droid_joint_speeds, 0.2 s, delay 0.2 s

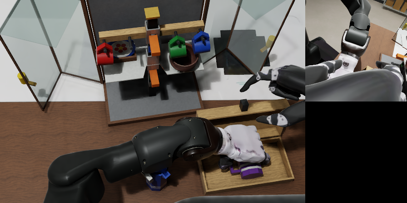R joints -42 -50 17 -10 14 10 43, 413 -131 241, -33 84 -43, 88 44 19, 56, tips -25 82 166, -28 157 171, -36 102 114, -47 103 106, -63 105 95. L joints -59 5 -66 16 34 -10 -31, 371 -151 25, -16 -3 -99, 10 -100 2, 79, tips 14 89 156, 11 183 151, 27 113 100, 43 111 100, 65 111 101. Camera 97 54 858, 46 0 -89, 1 -100 0

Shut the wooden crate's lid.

[-0.18, -0.33, -0.19, 0.13, 0.37, -0.02, 0.26, 0.32, 0.000, 0.000, 0.000, 0.000, 0.000, 0.000, 0.000, 0.000, 0.000, 0.000, 0.000, 0.000, 0.000, 0.000, 0.000, -0.10, 0.14, 0.09, -0.54, -0.17, 0.33, -0.35, 0.00, 0.000, 0.000, 0.000, 0.000, 0.000, 0.000, 0.000, 0.000, 0.000, 0.000, 0.000, 0.000, 0.000, 0.000, 0.000]
